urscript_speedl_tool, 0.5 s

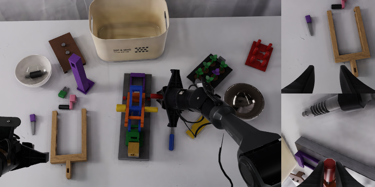R 64 911 451, -43 78 46, -5 49 -87, 14. L -284 783 247, 3 88 47, 100 0 -7, 32. Camera 968, 0 89 45, 100 0 0

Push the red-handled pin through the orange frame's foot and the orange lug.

speedl(in_tool([-0.016, 0.001, 0.007, 0.00, 0.00, 0.00]), a=5) # right
rq_move(255) # right
speedl(in_tool([0.000, 0.000, 0.000, 0.00, 0.00, 0.00]), a=5) # left
rq_move(173) # left
